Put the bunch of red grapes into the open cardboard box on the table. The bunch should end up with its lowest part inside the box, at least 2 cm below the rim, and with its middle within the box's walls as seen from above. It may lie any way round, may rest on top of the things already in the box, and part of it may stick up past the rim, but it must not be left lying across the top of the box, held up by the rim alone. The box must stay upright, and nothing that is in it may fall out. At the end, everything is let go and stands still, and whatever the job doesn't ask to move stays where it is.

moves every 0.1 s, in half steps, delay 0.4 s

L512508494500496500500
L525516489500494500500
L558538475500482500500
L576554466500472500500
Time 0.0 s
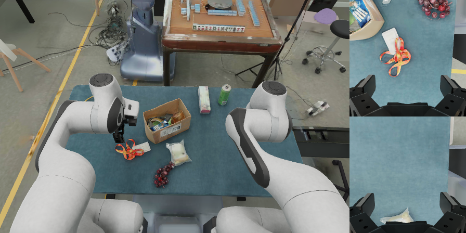C557 R575701352501600501495501400085e567618233 L450701359502600501496501400085e443618240

L589572458500462503500
L588578460502454501500
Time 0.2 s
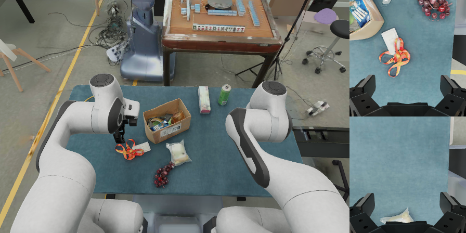C557 R575701352501600501495501400085e567618233 L451702358502600501498501400085e443619239

L583586464502450501500
L578590467500446500500
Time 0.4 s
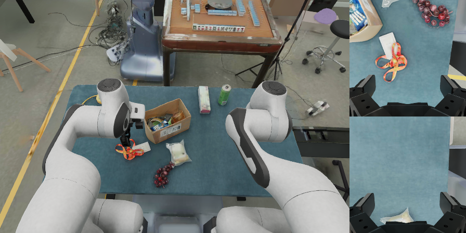C557 R575701352501600501495501400085e567618233 L457706355502600501506501400085e443619238

L569600473499448502500
L564604477500450500500
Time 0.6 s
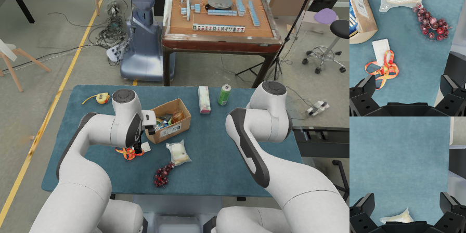C557 R575701352501600501495501400085e567618233 L467714351501600501522500402085e444620236

L550612482500454500500
L541616485500460500500
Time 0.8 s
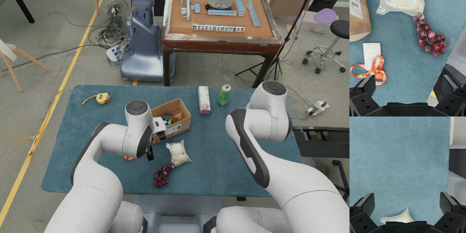C557 R575701352501600501495501400085e567618233 L475723347501600501541501409085e446620237

L525602493500472500500
L514586501500482500500
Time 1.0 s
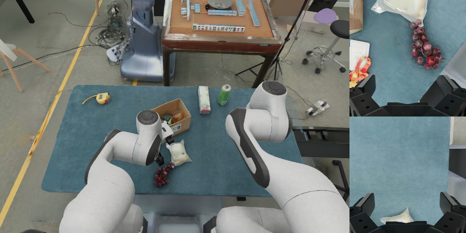C557 R575701352501600501495501400085e567618233 L483736343500600500562500421085e450617244

L503552502500492500500
L503534502
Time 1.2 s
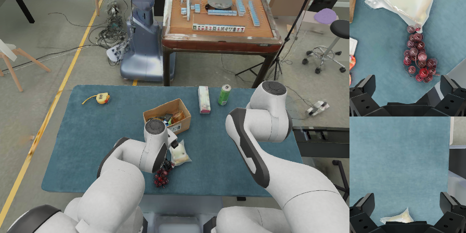C557 R575701352501600501495501400085e567618233 L487745341500600500571500429085e452614252

L503510502
L502504501
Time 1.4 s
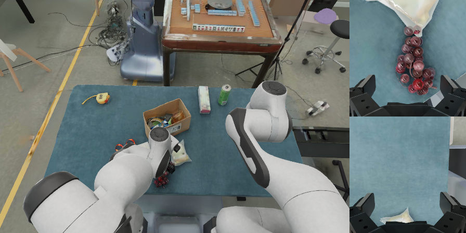C557 R575701352501600501495501400085e567618233 L489755341500600500577500436085e456612265

hold
hold
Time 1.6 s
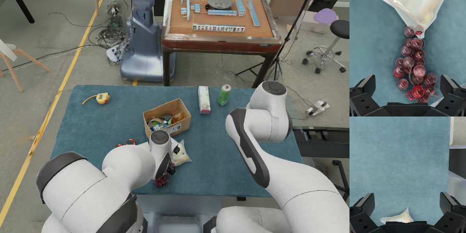C557 R575701352501600501495501400085e567618233 L489761341500600500578500437085e457611273

hold
L503514500
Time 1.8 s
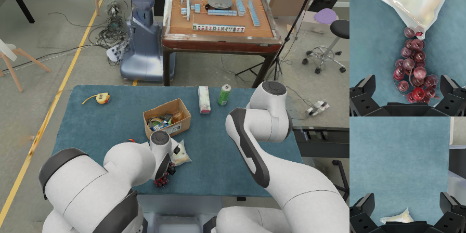C557 R575701352501600501495501400085e567618233 L489761341500600500578500437085e458611275

L504526501500498500500
L506548502
L506558505500496500500
L506556502
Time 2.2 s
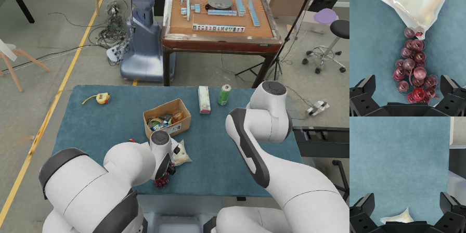C557 R575701352501600501495501400085e567618233 L489762341500600500578500437085e458611276

L503548502e469526608
L502536501501500498460e483524579
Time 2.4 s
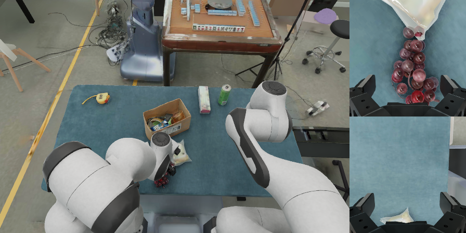C557 R575701352501600501495501400085e567618233 L490765341500600500578500438085e458612282

L501530498501500498460e493520557
L499514502500500500460
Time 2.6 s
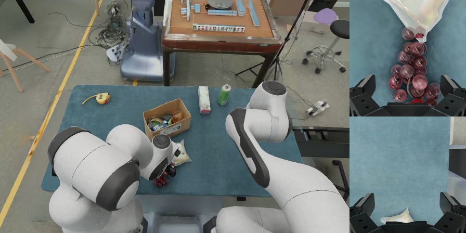C557 R575701352501600501495501400085e567618233 L490770341500600500579500439085e456613293

L500500503502500501460
L500498500502500501460
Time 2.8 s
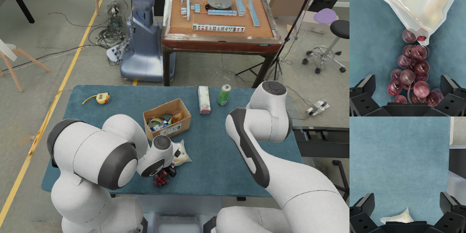C557 R575701352501600501495501400085e567618233 L491775341500600500579500439081e453615303

L497500498499500502460
L497500498499500502460
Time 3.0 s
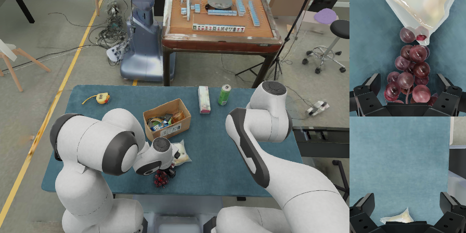C557 R575701352501600501495501400085e567618233 L491777341501600500579499439067e453617307

L496502499499500502460
L497502498500500500460
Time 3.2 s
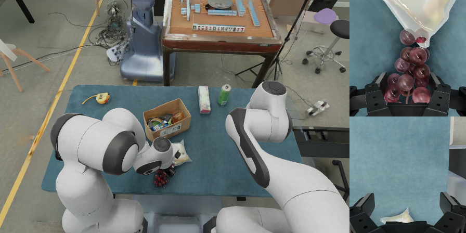C557 R575701352501600501495501400085e567618233 L491777341500600500579500439051e453617307

hold
hold
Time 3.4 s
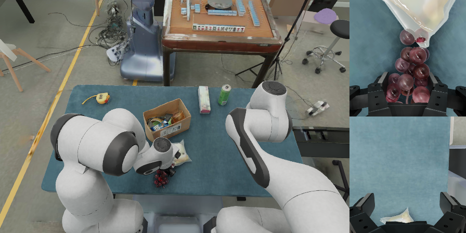C557 R575701352501600501495501400085e567618233 L491776341500600500579500439048e453617306

hold
hold
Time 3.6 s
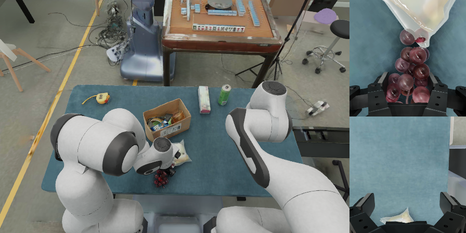C557 R575701352501600501495501400085e567618233 L491776341500600500579500439048e453617306

L490500500
L483498500
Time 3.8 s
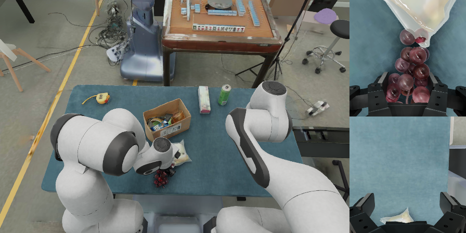C557 R575701352501600501495501400085e567618233 L491776341500600500579500439048e453617306

L470494501
L464492501
L475468504
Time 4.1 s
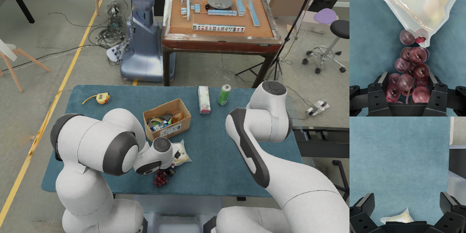C557 R575701352501600501495501400085e567618233 L491776341500600500579500439048e453617306

L491446506
L496408505502504501490e570472287
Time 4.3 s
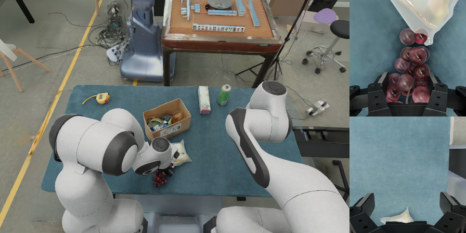C557 R575701352501600501495501400085e567618233 L487776341500600500579500439048e452616305

L496376499e561486238
L508342516500514497490e541502221
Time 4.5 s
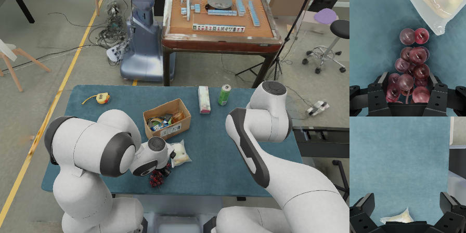C557 R575701352501600501495501400085e567618233 L485776341500600499579500439048e451615303

L527316524499522492490e520522236
L544326552498528489490e504524330
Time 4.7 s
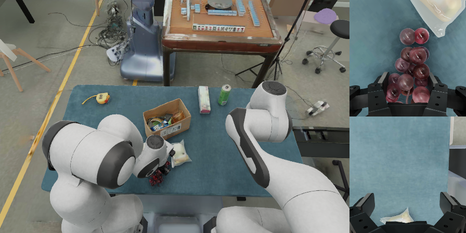C557 R575701352501600501495501400085e567618233 L484772342500600500579500439048e453613296

L535368575497526493490e499508460
L519432607498524499490
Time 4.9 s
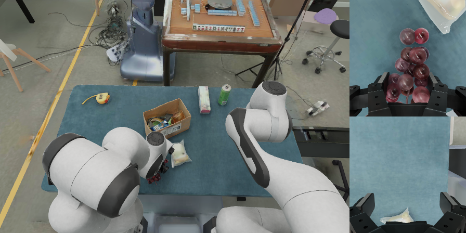C557 R575701352501600501495501400085e567618233 L481765344496600500578504438048e457612280

L523448618498526499490
L534456621500528500490
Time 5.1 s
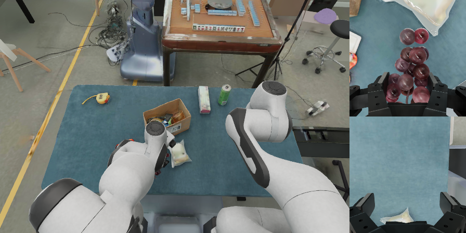C557 R575701352501600501495501400085e567618233 L484746347498600501572502431048e460613258

L534466621500528500490
L534486628500526500490
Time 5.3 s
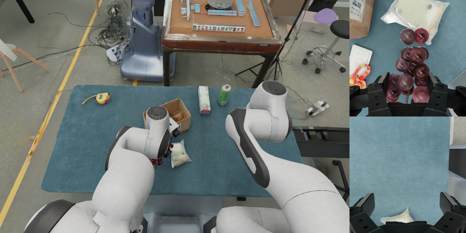C557 R575701352501600501495501400085e567618233 L487733358500600500564500423048e459614258

L535492629500524500490
L535498626502520501490
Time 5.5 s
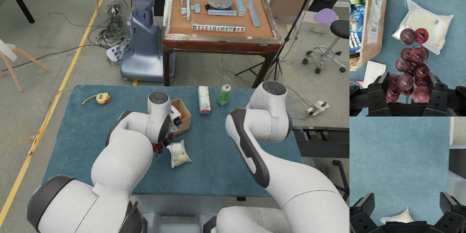C557 R575701352501600501495501400085e567618233 L489730368500600500557500418048e459612267

L534502623502518501490
L530512598500514500490
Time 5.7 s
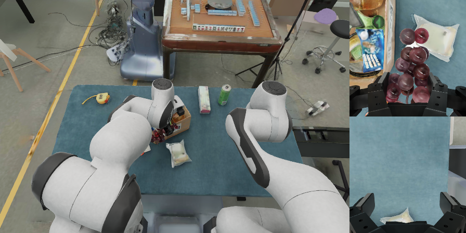C557 R575701352501600501495501400085e567618233 L492727380500600500549500413048e456611280

L526516580500508500490
L514516545
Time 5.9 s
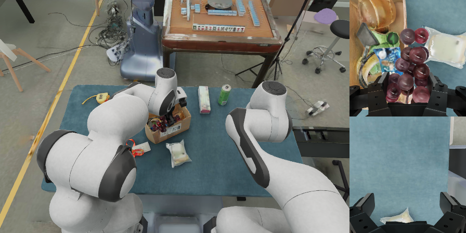C557 R575701352501600501495501400085e567618233 L495727394500600499541499409048e452613295

L514512522
L508504506
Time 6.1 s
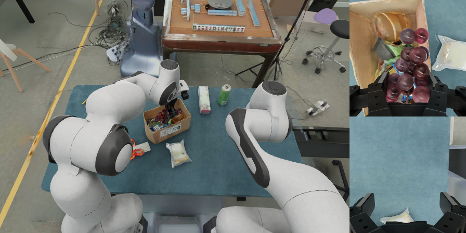C557 R575701352501600501495501400085e567618233 L498729406500600499535500406048e449617308

L506496505
L506492505
